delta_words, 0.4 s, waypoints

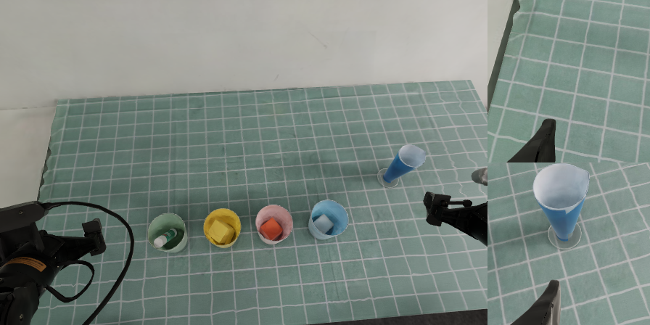R 387 520 169, 14 77 63, 98 -2 -20, 100. L -306 525 118, -18 79 59, 96 2 28, 100. Camera 694, 0 90 44, 100 0 0

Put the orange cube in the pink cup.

R right 0 tipaway 0 open 1 L left 19 up 3 away 1 tipaway 2 ccw 1 tipleft 1 open 1
